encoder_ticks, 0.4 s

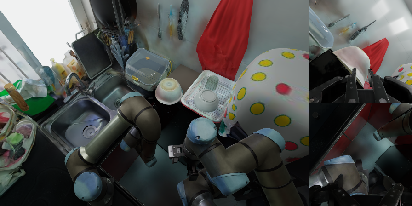R joints 112 -146 116 -60 -90 115, 31 -148 497, 0 0 -100, 100 -3 0, 87. L joints 33 -26 124 -306 -82 135, 421 -37 348, 58 -66 47, -72 -16 67, 28. Camera -156 -14 1229, 57 -2 -82, -7 -100 -3
3327,390,3370,1361,1022,3357,87,2419,1747,3455,-1432,1115,3584,28

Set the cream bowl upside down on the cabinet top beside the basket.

3327,390,3370,1361,1022,3357,87,2439,1526,3626,-1117,1086,3878,50
